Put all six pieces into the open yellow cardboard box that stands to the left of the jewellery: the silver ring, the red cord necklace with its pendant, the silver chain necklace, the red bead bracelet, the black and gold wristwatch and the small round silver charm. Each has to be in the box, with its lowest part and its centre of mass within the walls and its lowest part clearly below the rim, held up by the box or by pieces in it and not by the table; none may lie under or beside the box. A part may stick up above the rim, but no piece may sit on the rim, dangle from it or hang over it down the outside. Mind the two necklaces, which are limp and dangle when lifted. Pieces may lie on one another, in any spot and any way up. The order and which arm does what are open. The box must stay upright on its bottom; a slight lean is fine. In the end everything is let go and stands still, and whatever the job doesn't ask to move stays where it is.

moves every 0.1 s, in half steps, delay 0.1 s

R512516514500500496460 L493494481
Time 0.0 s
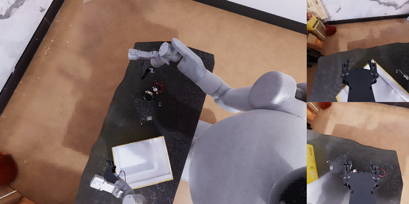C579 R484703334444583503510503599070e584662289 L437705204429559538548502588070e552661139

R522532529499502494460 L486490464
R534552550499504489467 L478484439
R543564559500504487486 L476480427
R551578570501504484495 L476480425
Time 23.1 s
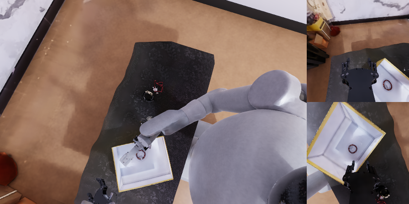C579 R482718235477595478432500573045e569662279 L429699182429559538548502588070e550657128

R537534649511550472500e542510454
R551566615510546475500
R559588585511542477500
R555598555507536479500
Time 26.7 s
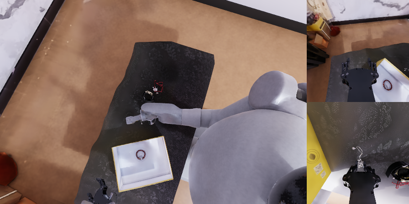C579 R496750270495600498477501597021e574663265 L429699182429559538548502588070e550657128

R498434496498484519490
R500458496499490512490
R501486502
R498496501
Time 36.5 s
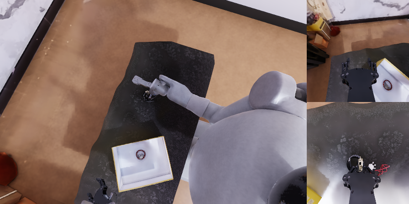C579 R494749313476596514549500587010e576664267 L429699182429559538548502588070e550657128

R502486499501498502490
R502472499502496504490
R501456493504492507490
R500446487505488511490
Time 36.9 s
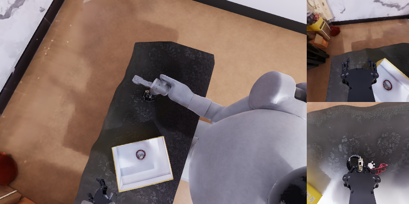C579 R494743312473595514547501588011e580664267 L429699182429559538548502588070e550657128

R503442479507488510490e556502505
R506444472507488510490e555500506
R504470482504492504490
R505494493
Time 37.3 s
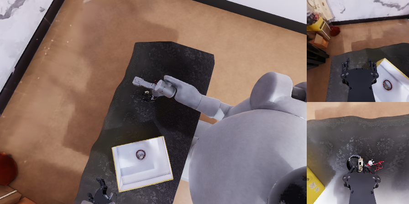C579 R494734308466593515540500592011e588664267 L429699182429559538548502588070e550657128

hold
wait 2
R496492475499492503490
R492484453497482504490
R486476424498472505490
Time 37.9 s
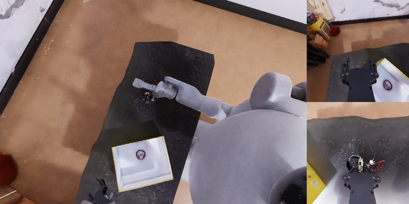C579 R494732303464592512535501594011e591664268 L429699182429559538548502588070e550657128

R484468412499466507490
R484464389497458508490e531496538
R483460383499454507490e521496546
R481460378499452507490
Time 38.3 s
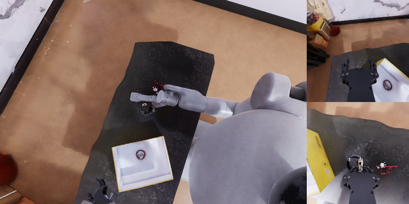C579 R490725282457590500507504600011e595664273 L429699182429559538548502588070e550657128

R478458377498452510490
R474456378498452510490
R474456378498452510490
R472460378499452512490
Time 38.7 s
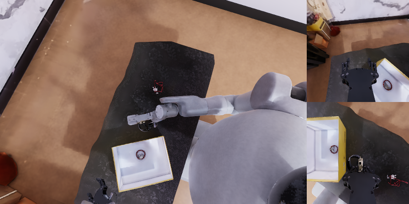C579 R486717255455588482473506596011e592663281 L429699182429559538548502588070e550657128

R474466377499452512490
R473474375498452510490
R471478376498452510490
R470486374499454512490
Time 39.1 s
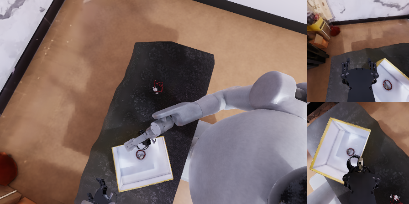C579 R482712229459584465441505581011e580663285 L429699182429559538548502588070e550657128

R471492371499454512490e416490480
R474518377498452510490
R474540383498452510490
R480578412504474503490
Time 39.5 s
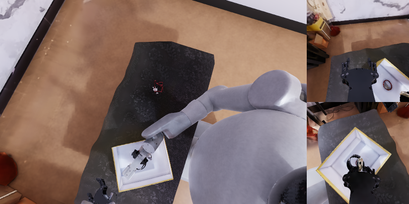C579 R478716203467581451417501556011e565661281 L429699182429559538548502588070e550657128

R482598429506492499490
R494598452505498497490
R496588471504500496490
R495568487
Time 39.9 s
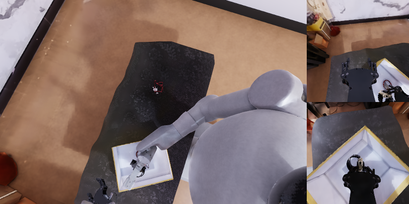C579 R476736193470583453416500554011e557659270 L429699182429559538548502588070e550657128

R496546488
R495530494502500499514
R496522496502500499514e469486505
R492508502502498504511
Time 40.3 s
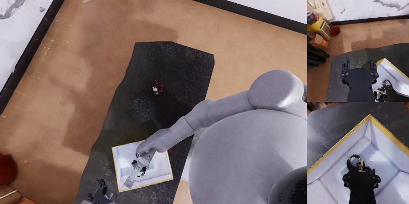C579 R476744191471584453416501554020e554657266 L429699182429559538548502588070e550657128

R496502504
R496500502
hold
hold
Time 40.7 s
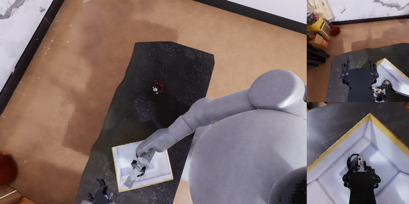C579 R475743192471584454416500554023e553657269 L429699182429559538548502588070e550657128

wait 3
R500478504
R502458508
R503432514496500502527
R505416520495500503527
R511408548494506501518
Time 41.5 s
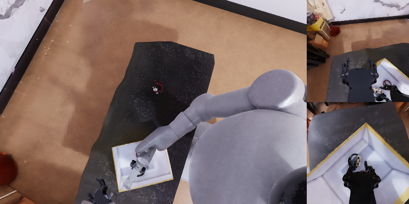C579 R476731194470583452415500553045e555658275 L429699182429559538548502588070e550657128

R516406572495512498500
R524442605500528491500
R528474622502542486500
R536498630502546481500
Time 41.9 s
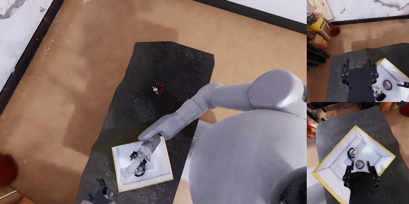C579 R480718217465585460430505571049e567660287 L429699182429559538548502588070e550657128

R536502630502546481500
R535508630502546481500
R536512630502548481500
R536520630502548481500
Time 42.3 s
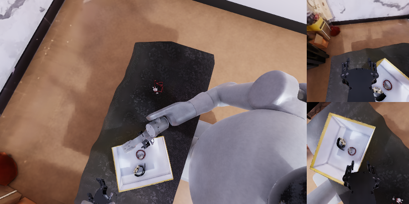C579 R485718238464588469454512588049e579661292 L429699182429559538548502588070e550657128

R536524646507548479500e529472579
R533528658507552479500e534478559
R533528658508552480500
R536530641506548481500
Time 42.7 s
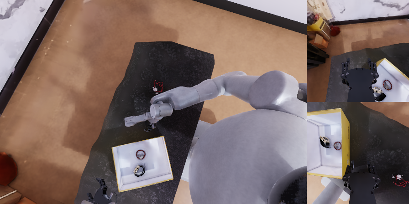C579 R491723266469594484489513599049e585658302 L429699182429559538548502588070e550657128

R537532627503546480500e526494512
R535532630503546480500e517494512
R534530633503546480500
R535532630503546480500
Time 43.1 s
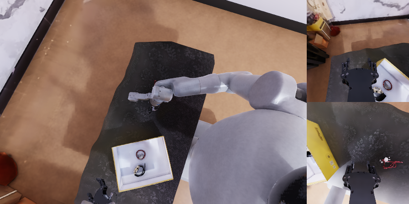C579 R497729293479598495523510597049e588657303 L429699182429559538548502588070e550657128

R534534624502546481500
R528546609503544483500e482492518
R521556599502542486500e473486527
R517554574504530487500
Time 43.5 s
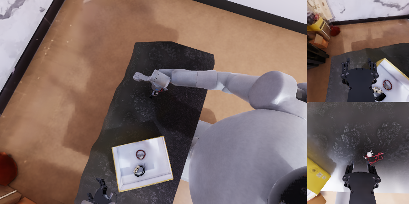C579 R503738315490600501553504585049e586657304 L429699182429559538548502588070e550657128

R510546546502522490500
R502536521500514496500e478492514
R503530514500512496500e482488518
R504514512503506496500
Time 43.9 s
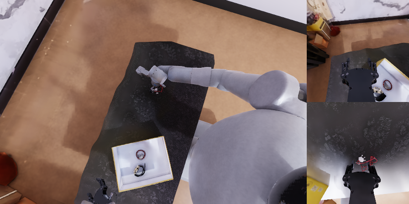C579 R504747321496600502564501577049e582656306 L429699182429559538548502588070e550657128

R501502506
hold
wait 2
R501516502
R503532501
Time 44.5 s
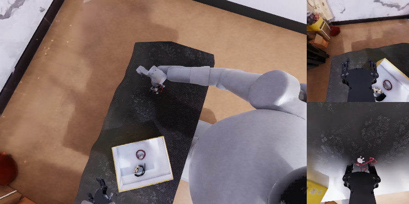C579 R504748321496600503564500577049e580655307 L429699182429559538548502588070e550657128

R504534500
R504526498
R502518499e492492511
R502514499e493492513
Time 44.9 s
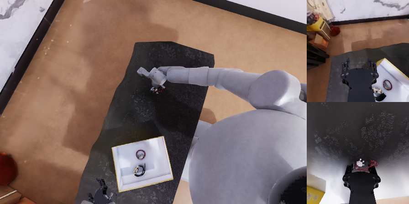C579 R505754321496600503564500577049e579655307 L429699182429559538548502588070e550657128

R500506504502498499490
R499502503500500500490
R501502502500500500460
R502504499500500500460
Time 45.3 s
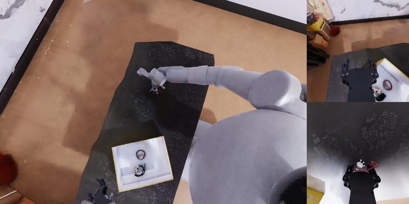C579 R505754321496600504564500577031e578654308 L429699182429559538548502588070e550657128

R502504499500500500469
R503502501500500500469
R503502501500500500469
R503502501
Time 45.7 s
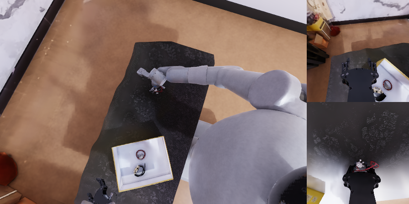C579 R505754321495600504564500577031e579654309 L429699182429559538548502588070e550657128

R504502500
R504502500
R504502498
R502502499
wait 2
R502488499501498502490
R502474499504496503490
R499454494505492506490
R497442486505490509490
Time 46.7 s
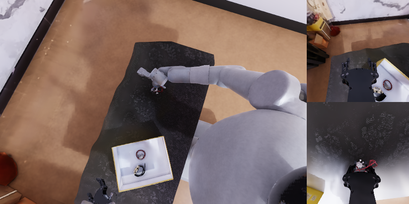C579 R505750321493600506561499579031e582654309 L429699182429559538548502588070e550657128

R497440477505488511490
R497444472507488510490
R499468480503492505490e522490513
R498488492e506492512
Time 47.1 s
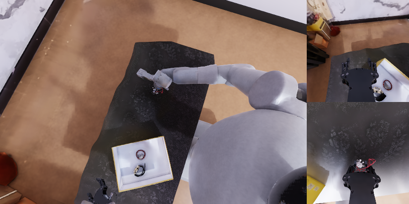C579 R505740316487599508556500583031e589653311 L429699182429559538548502588070e550657128

R497496504
R492494502
R494494501
R494494501
R494496501
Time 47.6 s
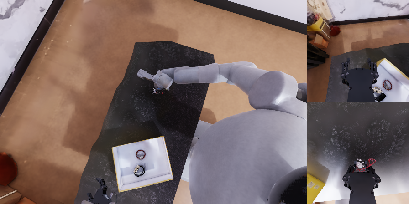C579 R505740316487599509555500583031e589652312 L429699182429559538548502588070e550657128

R496498502
hold
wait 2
R495490476499490503490
R492478453500478504490
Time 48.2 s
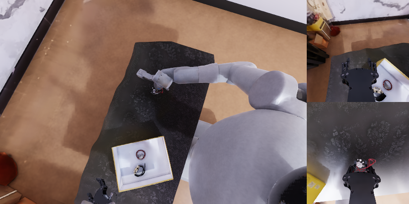C579 R504738314485599508551501586031e590652312 L429699182429559538548502588070e550657128

R489466420498464505490
R487460403498456505490
R482452388497448508490
R475446380498442510490e476482528
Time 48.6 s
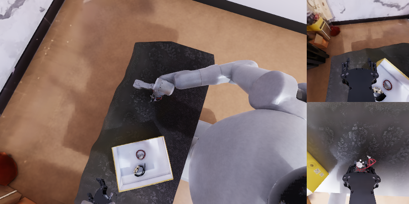C579 R501729293479598501521504598031e588651314 L429699182429559538548502588070e550657128

R474442378498442510490e461480529
R474440383498442510490
R474440381498442510490
R473440375496442511490
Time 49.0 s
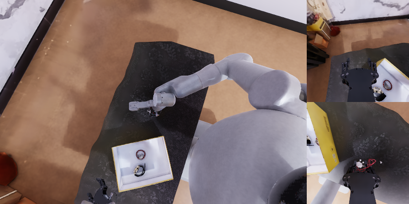C579 R497720272476597491484505599031e580648317 L429699182429559538548502588070e550657128

R472442373496442511490e415478509
R471444376499442512490e395460515
R467448378500440513490
R468454375499442512490
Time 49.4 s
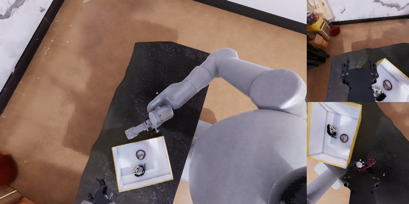C579 R492708243476594476441505581031e560642315 L429699182429559538548502588070e550657128

R471474371499442512490
R469488372499442512490e372434459
R473536393502450508490e387442445
R472574413505460509490
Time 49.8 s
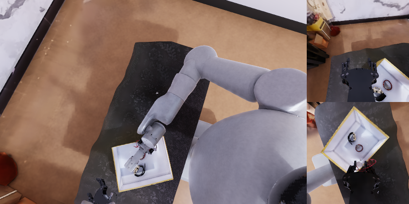C579 R487709220480592466417502556031e542636308 L429699182429559538548502588070e550657128

R487612444506478504490
R494628461506492499490
R504626478506500495490
R509610482504500496490
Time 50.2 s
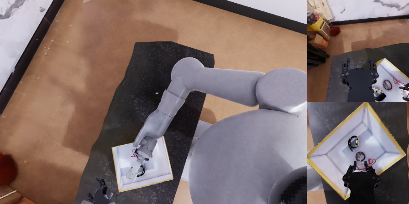C579 R484732211482593468412499548031e533637295 L429699182429559538548502588070e550657128

R507582487
R507560492503500496490e514530457
R505540493504500498514e513524469
R509530491501500497514
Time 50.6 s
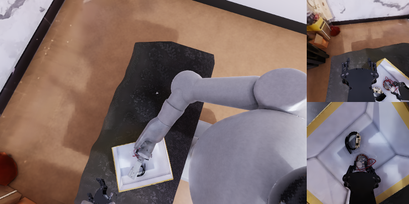C579 R484745210483594470412499548036e534642286 L429699182429559538548502588070e550657128

R505516493499500498512
R504506498
R504502498
R503500496
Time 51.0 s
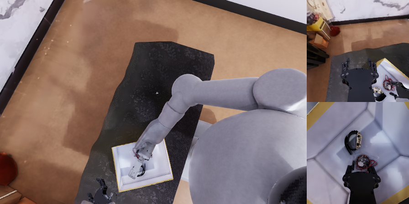C579 R484747209483594470413500548043e535643284 L429699182429559538548502588070e550657128

R503502496
R504502498
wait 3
R502478504
R503456505498498501500
R496422515496498504500
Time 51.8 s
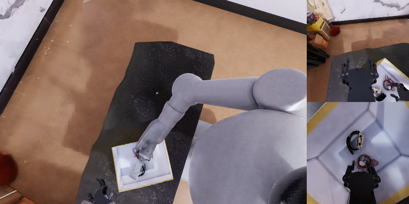C579 R486743209484594469412501548043e536642288 L429699182429559538548502588070e550657128

R497404524496500504500
R499388547497504504480e521480586
R506382564498508501480e533478591
R513418597501520497486
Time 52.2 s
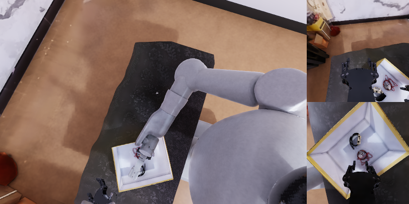C579 R488722217482593467413501550027e540638302 L429699182429559538548502588070e550657128

R519454622507528492500
R529494638510532488500
R529512633508530489500
R533530636509530487500
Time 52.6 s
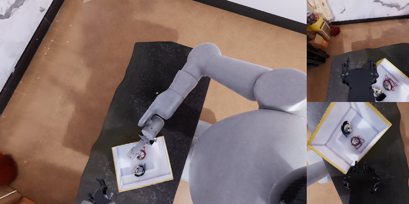C579 R492718243482595476426503567024e551636317 L429699182429559538548502588070e550657128

R531534637510532488500
R533538636510532488500
R534542633509532487500e546472542
R530544635510532488500e537470537
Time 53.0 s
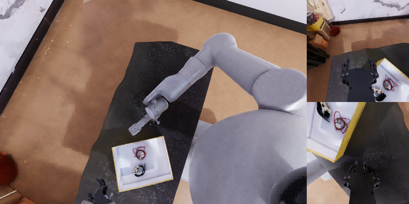C579 R499725269487598484443506582024e563634326 L429699182429559538548502588070e550657128

R527542641512530489500
R529544638510532488500
R531548632509532487500
R528558622510530488500
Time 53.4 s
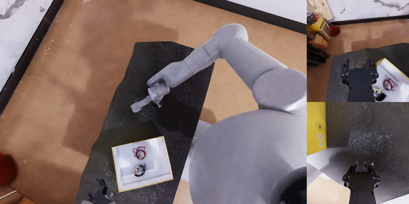C579 R505736299493600495465503594024e569630331 L429699182429559538548502588070e550657128

R525564611508530489500
R522562579506524490500
R515556551505516493500
R508544521502510495500
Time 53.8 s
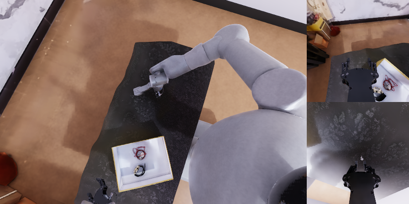C579 R508747313499600499480501598024e569632330 L429699182429559538548502588070e550657128

R505534515503508496500
R503518505
R503506501
hold
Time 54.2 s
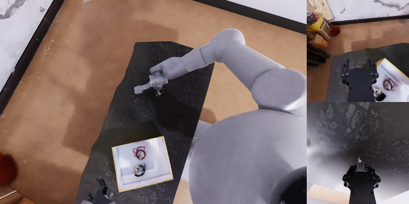C579 R509750315500600500482500598024e568634328 L429699182429559538548502588070e550657128

hold
R502508499500480500500
R504516498502460499500
R499518503502472499500
R495516503500492500500
